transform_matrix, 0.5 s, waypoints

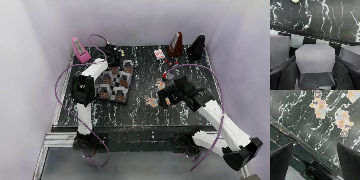R 195 -150 202, 45 45 -77, 57 -81 -14, 88. L 539 184 96, 69 2 -73, 1 -100 -2, 62. Camera -157 -3 956, 48 3 -88, 0 -100 -3
right matrix: 0.686 0.574 0.447 0.195 0.381 -0.807 0.452 -0.150 0.620 -0.140 -0.772 0.202; gripper: 0.088
left matrix: 0.726 0.011 0.688 0.539 -0.003 -1.000 0.020 0.184 0.688 -0.017 -0.725 0.096; gripper: 0.062

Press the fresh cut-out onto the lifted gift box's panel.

right matrix: 0.684 0.576 0.449 0.195 0.386 -0.807 0.447 -0.150 0.619 -0.132 -0.774 0.203; gripper: 0.089
left matrix: 0.721 0.010 0.693 0.540 0.002 -1.000 0.013 0.183 0.693 -0.008 -0.721 0.096; gripper: 0.080
